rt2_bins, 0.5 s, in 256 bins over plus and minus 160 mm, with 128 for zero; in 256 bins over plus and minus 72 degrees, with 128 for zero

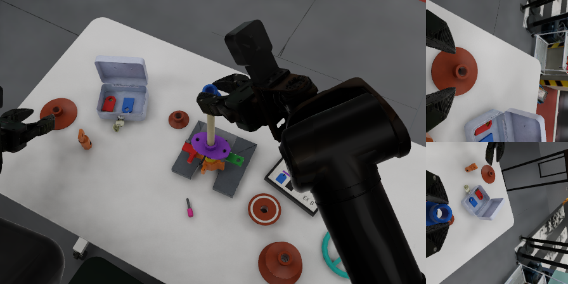R 523 -3 331, 26 72 -64, 94 -33 0, 28. L 409 422 67, 74 20 -64, 25 -97 -1, 51. Camera 157 -213 954, 40 22 -89, 49 -87 0

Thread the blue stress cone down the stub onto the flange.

0 128 129 118 128 128 128 219 128 128 128 128 128 128 117
